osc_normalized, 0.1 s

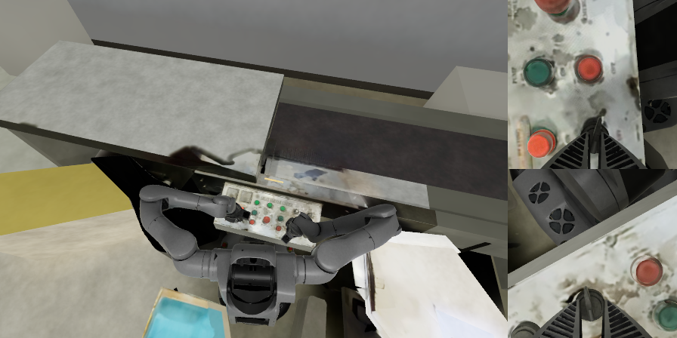R 278 -196 25, 20 -2 -98, 63 77 11, 22. L 333 109 32, 14 -10 -99, -95 26 -16, 9. Camera -122 -12 1354, 51 3 -86, 5 -100 -1

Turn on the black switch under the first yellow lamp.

[0.000, 0.000, 0.000, 0.000, 0.000, 0.000, 0.61, 0.000, 0.000, 0.000, 0.000, 0.000, 0.000, 0.84]
